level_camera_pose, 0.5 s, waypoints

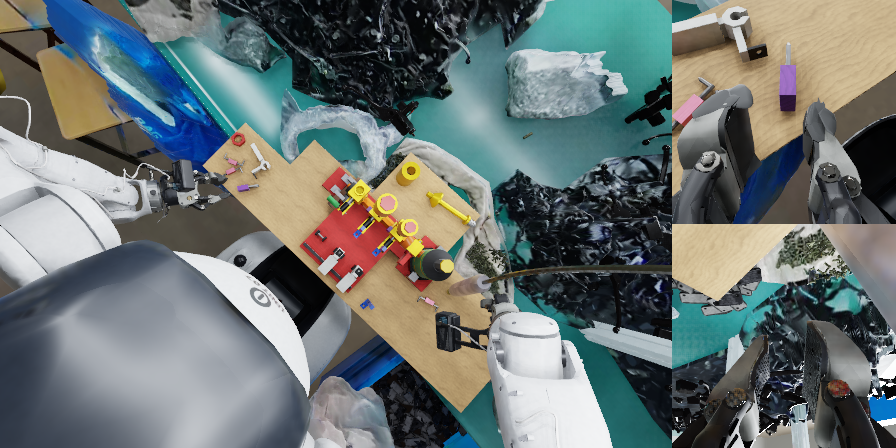R 328 743 -119, 22 97 8, -6 -7 100, 20. L -284 904 169, 92 35 19, 21 0 -98, 28. Camera 985, 0 100 8, 100 0 0
R582686220522597508494493600020 L429726292592535519521500402028

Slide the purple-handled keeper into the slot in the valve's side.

R582686220523597508494493600020 L437729293592534519520500402028
